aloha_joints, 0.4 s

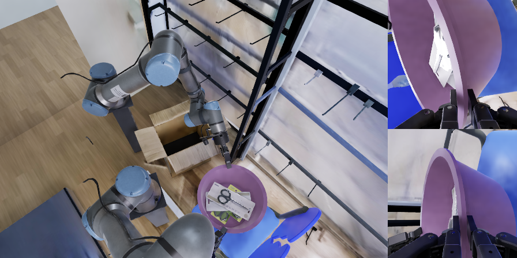R joints -152 -135 -142 12 156 -8, 264 -553 601, 82 40 -40, -27 -35 -90, 11. L joints -116 -143 -109 15 37 150, 418 -295 586, -5 -85 -52, 20 50 -84, 14. Camera 108 -606 1639, 19 47 -86, 93 -38 0
[-2.021, -2.501, -1.904, 0.256, 0.652, 2.616, 0.16, -2.655, -2.356, -2.487, 0.215, 2.729, -0.131, 0.12]

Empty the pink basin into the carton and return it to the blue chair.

[-2.007, -2.477, -1.940, 0.255, 0.644, 2.636, 0.00, -2.645, -2.349, -2.511, 0.240, 2.728, -0.123, 0.00]
